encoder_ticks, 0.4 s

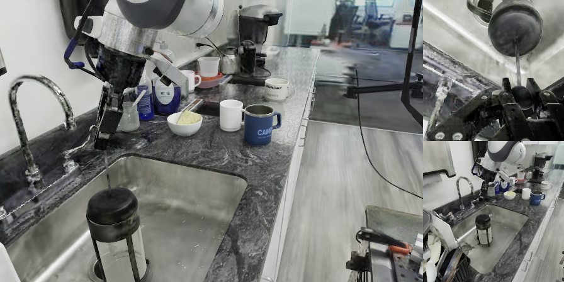R joints 9 20 -2 -101 19 138 -47, 712 129 350, 27 24 -93, -66 75 0, 24. Camera 339 523 601, 33 -83 -45, -93 -37 0
2152,2280,2027,902,2259,3613,1512,24

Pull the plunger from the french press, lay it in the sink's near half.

2141,2269,2028,932,2265,3567,1512,0
